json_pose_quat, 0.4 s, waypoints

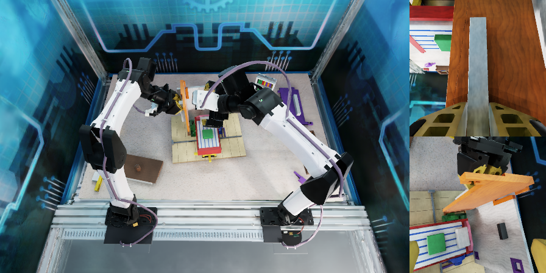R 309 4 323, 44 62 -66, 86 -8 50, 92. L 377 106 227, 5 -71 -70, 99 10 -3, 16. Camera -152 -7 942, 48 2 -88, 0 -100 -2
{"right": {"position": [0.309, 0.004, 0.323], "rotation": [0.049, -0.609, -0.676, -0.412], "gripper": 0.092}, "left": {"position": [0.377, 0.106, 0.227], "rotation": [0.276, 0.614, 0.689, -0.268], "gripper": 0.016}}

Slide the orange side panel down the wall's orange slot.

{"right": {"position": [0.310, 0.004, 0.323], "rotation": [0.051, -0.609, -0.676, -0.413], "gripper": 0.093}, "left": {"position": [0.382, 0.106, 0.221], "rotation": [0.284, 0.618, 0.685, -0.261], "gripper": 0.000}}
